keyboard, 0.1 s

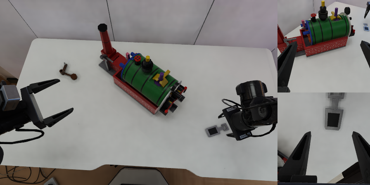R 315 649 144, -7 99 7, 32 9 -94, 63. L -212 454 182, 84 14 52, 52 0 -85, 97. Camera 729, 0 92 39, 100 0 0

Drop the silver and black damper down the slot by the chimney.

R> f5 k1 l1 x1
